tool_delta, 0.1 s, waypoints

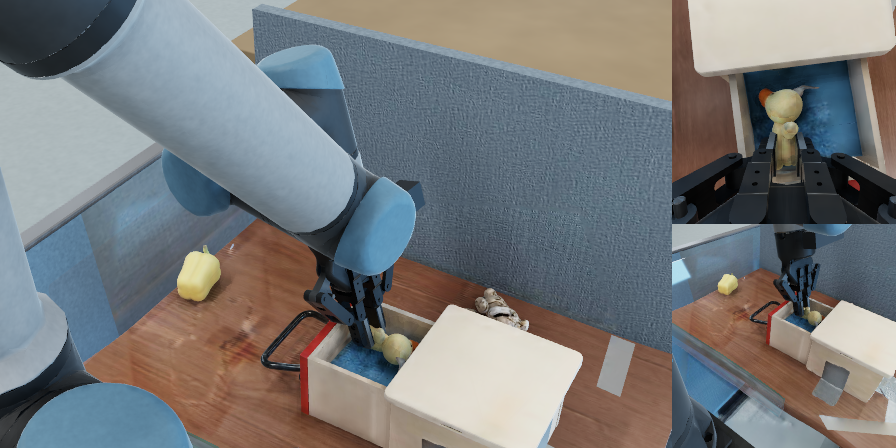R 34 633 675, 24 95 -19, -62 0 -79, 14. Camera 717, 0 59 80, 100 0 0

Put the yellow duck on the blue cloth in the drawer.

R500500500500500500486
